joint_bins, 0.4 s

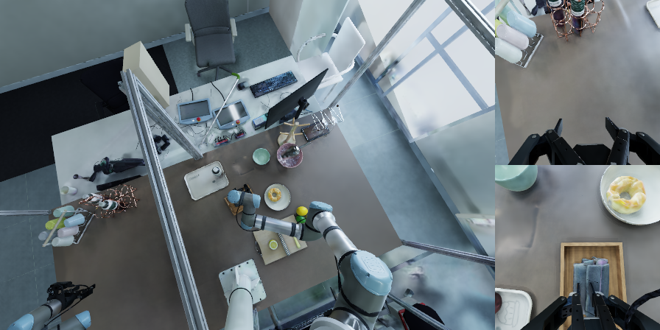R joints 41 -50 80 -88 113 137, 563 -210 51, 2 -10 -99, -99 -16 0, 21. L joints -89 -74 -108 -102 -138 8, 404 785 252, 13 -5 -99, -31 -95 1, 88. Camera 469 -233 1409, 22 -8 -97, -37 -93 0

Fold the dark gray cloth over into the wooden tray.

131 128 141 114 130 125 168 128 128 128 128 128 128 255
